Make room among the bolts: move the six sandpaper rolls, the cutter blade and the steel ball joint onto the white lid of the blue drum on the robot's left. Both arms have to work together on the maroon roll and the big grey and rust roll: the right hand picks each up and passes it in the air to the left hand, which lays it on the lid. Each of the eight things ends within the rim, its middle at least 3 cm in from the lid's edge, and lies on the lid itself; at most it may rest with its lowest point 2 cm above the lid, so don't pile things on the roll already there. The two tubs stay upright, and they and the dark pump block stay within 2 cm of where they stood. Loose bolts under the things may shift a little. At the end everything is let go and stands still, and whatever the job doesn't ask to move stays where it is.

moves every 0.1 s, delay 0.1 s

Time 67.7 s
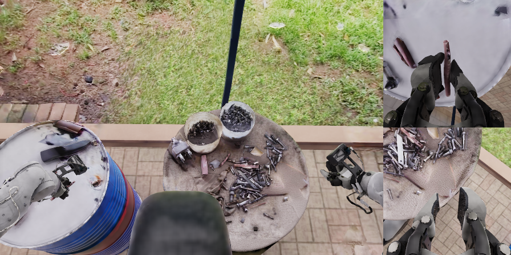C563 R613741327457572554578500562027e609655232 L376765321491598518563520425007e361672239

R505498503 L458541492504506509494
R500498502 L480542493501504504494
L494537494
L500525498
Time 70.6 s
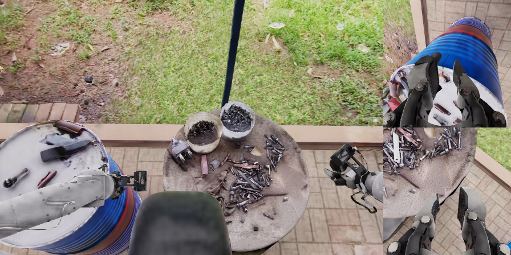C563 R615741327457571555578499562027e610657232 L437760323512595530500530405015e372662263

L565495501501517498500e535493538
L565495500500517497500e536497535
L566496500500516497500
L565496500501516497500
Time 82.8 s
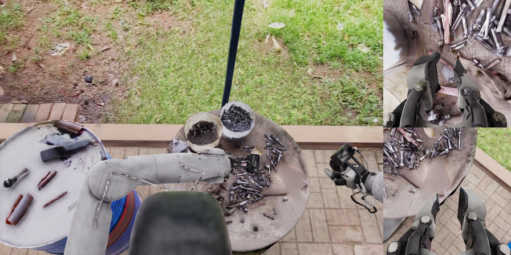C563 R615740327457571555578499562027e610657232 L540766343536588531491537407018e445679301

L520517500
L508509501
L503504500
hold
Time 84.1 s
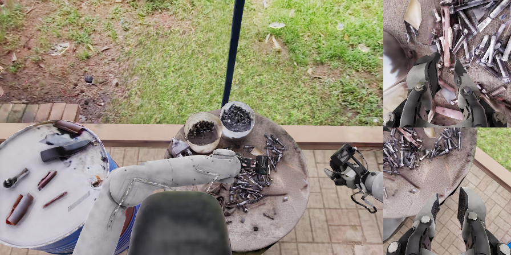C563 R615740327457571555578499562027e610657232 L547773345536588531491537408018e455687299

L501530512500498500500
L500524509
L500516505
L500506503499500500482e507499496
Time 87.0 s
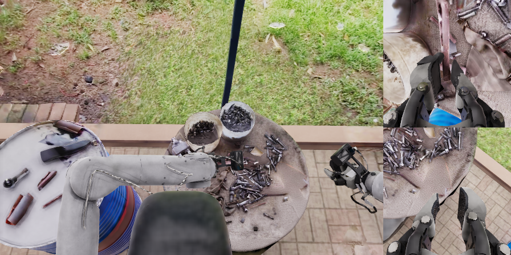C563 R615740327457571555578499562027e610657232 L519762343530586541509540409009e432670300

L435488490505491499500
L434490491506491499500
L434493492505490499500
L434496493504490499500
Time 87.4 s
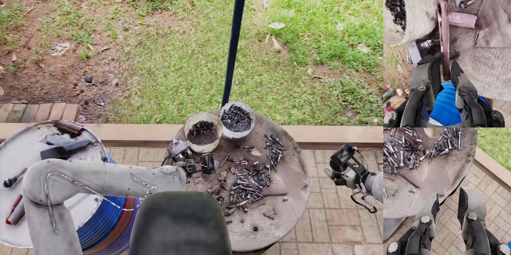C563 R615740327457571555578499562027e610657232 L492757339524582552523547415009e412662295

L434500496504489498500e447502479
L434503497503489498500e447506476
L433507496500489498500
L433506498500489498500
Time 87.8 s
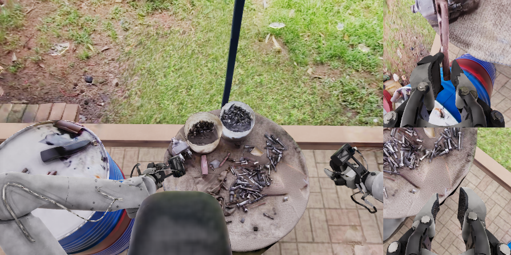C563 R615740327457571555578499562027e610657232 L466757336517579559537550422009e391662284

L433507498499489498500
L434507498498489498500
L433506498496488499500
L433506498495488499500
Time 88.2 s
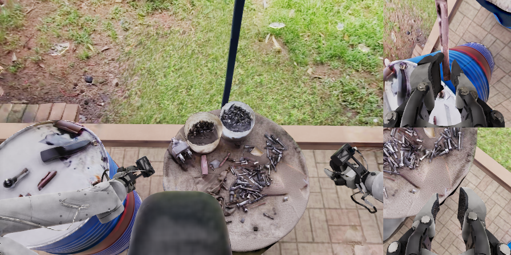C563 R615740327457571555578499562027e610657232 L435760334509581558551547428009e371669264

L433505500496488498500e460542439
L432505501495487498500e463568433
L435505501495487498500
L437503503496488498500
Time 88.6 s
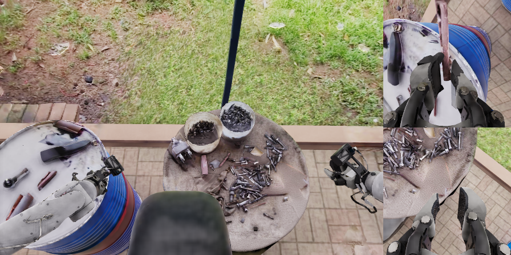C563 R615740327457571555578499562027e610657232 L411763331502585553559541431009e360685242

L435509502497486497500e507567457
L434515501497486499500
L450530499497490499500
L464541499499493500500
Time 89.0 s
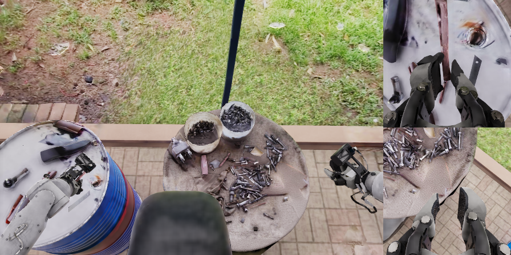C563 R615740327457571555578499562027e610657232 L386767331495587549571537440009e360711226

L482541497498497500500
L493534496
L498521499
L499515499
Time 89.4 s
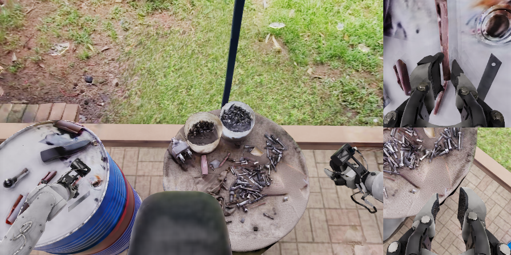C563 R615740327457571555578499562027e610657232 L379781331494588547574536443009e361714225

L499507501e501505500
L499502500e501504499
hold
hold
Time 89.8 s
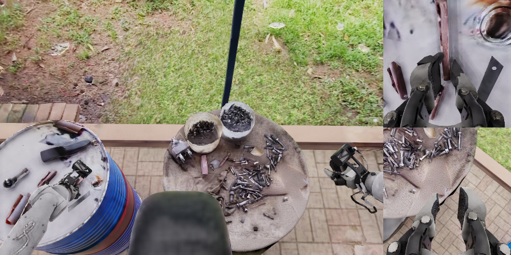C563 R615740327457571555578499562027e610657232 L379784331493588547574536443009e361715225

hold
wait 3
L500500500500500500516
L500499500500500500516
L500491500500500500512
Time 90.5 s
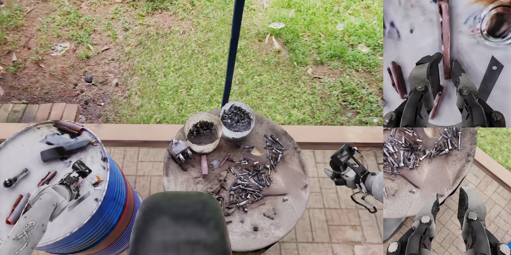C563 R615740327457571555578499562027e610657232 L379784331493588547574536443017e361715225

L500483500
L507467501
L515455501501501499500
L539459504503506498491
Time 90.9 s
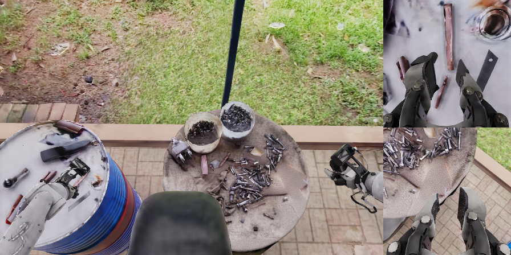C563 R615740327457571555578499562027e610657232 L381775330493589546574535443024e361713225

L557470504504510497491
L568483502504513497494
L570489502504514498500
L570493500503514499500
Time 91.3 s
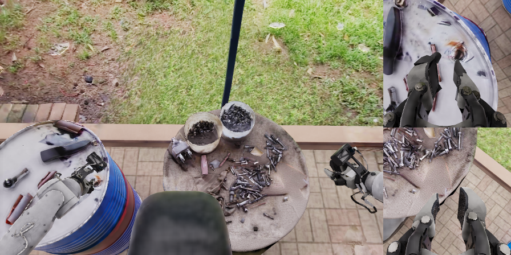C563 R615740327457571555578499562027e610657232 L404764332504586551567535435016e360710232

L565492500503513500500e516555528
L581489505503512496500e529579536
L584486505503511495500
L576487504501507496500
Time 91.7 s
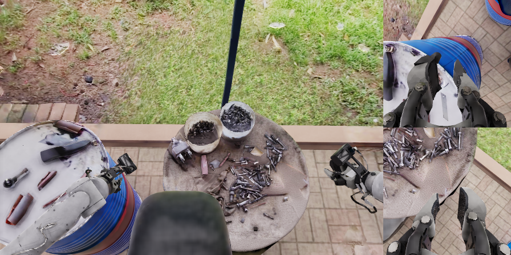C563 R615740327457571555578499562027e610657232 L431762333513585552557537426016e366721247

L575489502500505496500
L575490503498501496500e542507561
L574492502495498496500e535475570
L570491506495496498500
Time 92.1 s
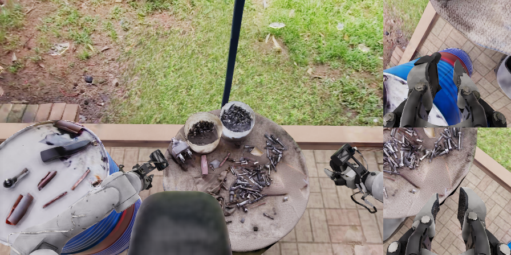C563 R615740327457571555578499562027e610657232 L461759335519585549557531424016e383732269

L568492508494493498500
L569495510493491498500
L568498512492489498500
L567502516492489498500
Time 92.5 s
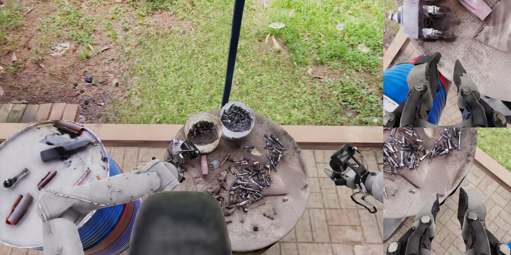C563 R615740327457571555578499562027e610657232 L489757338518589541568519429016e403719293

L566505520492488497500
L563513525492489497500e569489509
L562517528494491497500e568486502
L552521526497494499500
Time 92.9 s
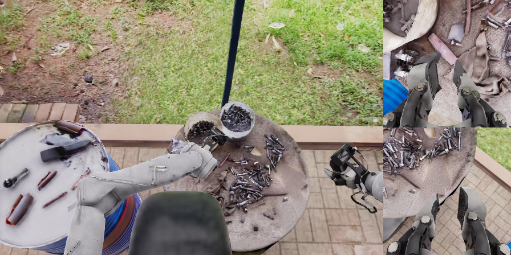C563 R615740327457571555578499562027e610657232 L518762350517593533579507440016e433715300

L547524518
L532522509
L519517503
L507509502
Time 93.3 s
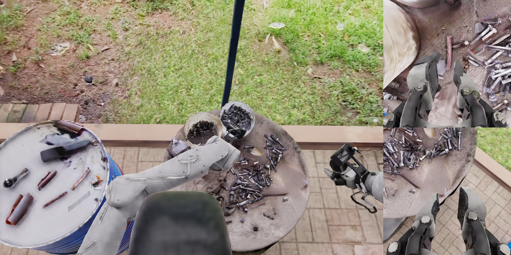C563 R615740327457571555578499562027e610657232 L532769355517593533580506441016e450713298

L502504500e501496501
Le498496502
L498499504
L497499504
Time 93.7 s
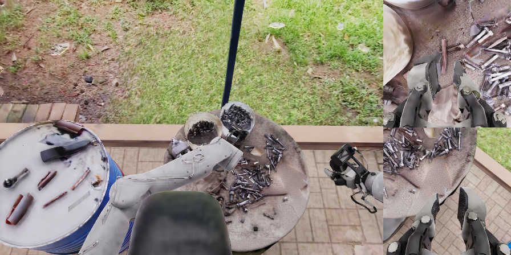C563 R615740327457571555578499562027e610657232 L533771354517593532580506440016e452713298

L498500503
L498500502
L499500502
L499500502
L499500502
L499500502
L499500502
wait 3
L499509501
L499519502500499500500
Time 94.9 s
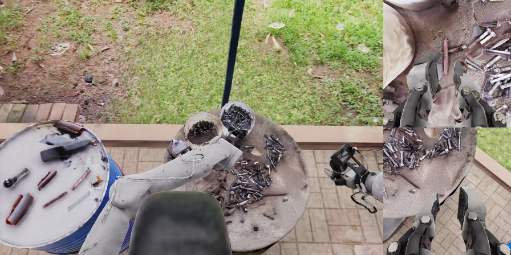C563 R615740327457571555578499562027e610657232 L533771355517593533580506441016e452713297

L498529500
L499533499
L499526498
L500518498
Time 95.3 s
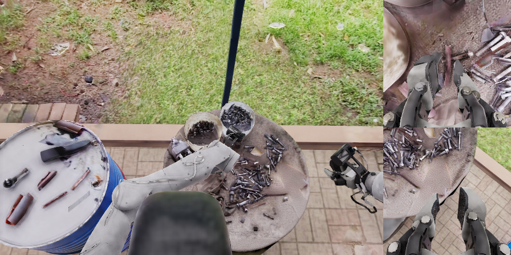C563 R615740327457571555578499562027e610657232 L532781357516593533581506442016e453717296

L501508498500500500483
L501503498499500500483
L501500498499500499493
L501500498500500499494
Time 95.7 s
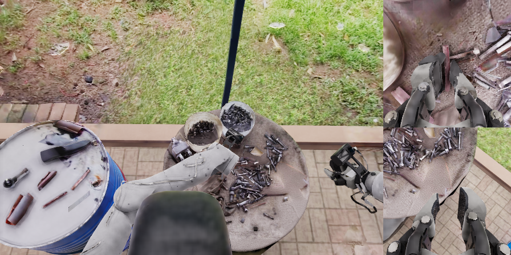C563 R615740327457571555578499562027e610657232 L532784356516593533581506442006e454718295

L500501498500500500494
L500501499500500500494
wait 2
L501495499
L501489499
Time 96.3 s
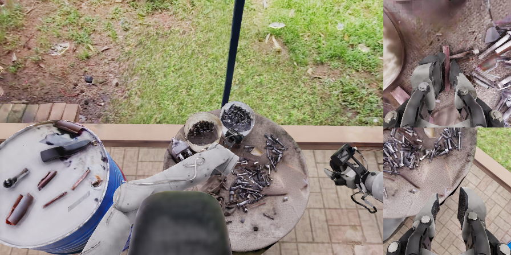C563 R615740327457571555578499562027e610657232 L532784356517593533581506442006e453718295

L500477500
L500469500
L501473500
L501481500
